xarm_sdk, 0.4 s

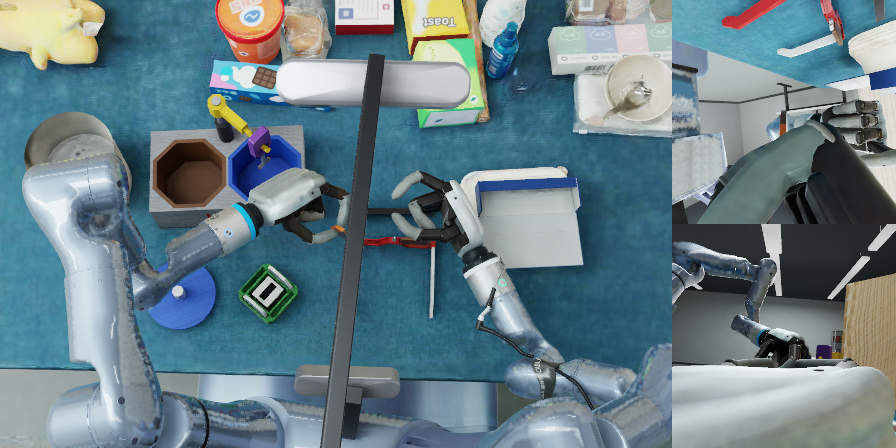R 354 -51 199, -9 92 37, 99 7 8, 21, tips -13 103 113, -28 124 134, -31 81 85, -49 78 81, -63 79 64. L 318 27 167, -42 -83 -36, 87 -49 10, 4, tips 13 103 108, 34 113 130, 29 80 71, 47 78 67, 63 84 55. Camera -44 -4 1356, 30 3 -95, 10 -99 0
right.set_servo_cartesian([354.2, -51.3, 198.8, 12.1, -67.5, -97.4])
right.set_gripper_position(181)
right.move_thumb(-13.3, 103.1, 113.0)
right.move_index(-27.9, 124.2, 133.8)
right.move_middle(-31.0, 81.3, 85.0)
right.move_ring(-49.3, 78.0, 80.9)
right.move_little(-63.0, 79.4, 64.2)
left.set_servo_cartesian([318.3, 26.6, 167.3, 163.9, 68.2, 45.8])
left.set_gripper_position(37)
left.move_thumb(12.5, 102.5, 108.0)
left.move_index(34.4, 112.9, 130.3)
left.move_middle(29.3, 80.2, 71.3)
left.move_ring(47.4, 78.4, 66.6)
left.move_little(62.6, 84.0, 54.7)

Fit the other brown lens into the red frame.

right.set_servo_cartesian([354.4, -51.1, 198.8, 12.1, -67.5, -97.4])
right.set_gripper_position(230)
right.move_thumb(-13.3, 103.3, 112.7)
right.move_index(-27.9, 124.0, 133.8)
right.move_middle(-31.0, 81.3, 84.9)
right.move_ring(-49.3, 78.0, 81.0)
left.set_servo_cartesian([340.5, 13.3, 180.8, 82.1, 84.9, -15.9])
left.set_gripper_position(0)
left.move_index(34.4, 112.8, 130.3)
